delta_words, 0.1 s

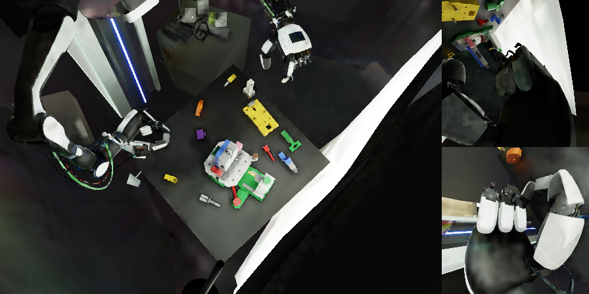R -182 1219 379, 70 71 -9, -13 0 -99, 24, tips 37 98 68, 39 48 74, 22 74 5, 36 74 -9, 47 74 -25. L 174 1098 552, -58 46 -68, 67 -21 -71, 56, tips 43 -114 77, 42 -31 80, 28 -73 16, 41 -70 3, 56 -67 -11. Camera 1244, 0 96 27, 100 0 0

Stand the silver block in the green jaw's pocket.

R up 2 tipaway 0 close 24 L right 0 tipaway 0 open 6t500501500i500499500
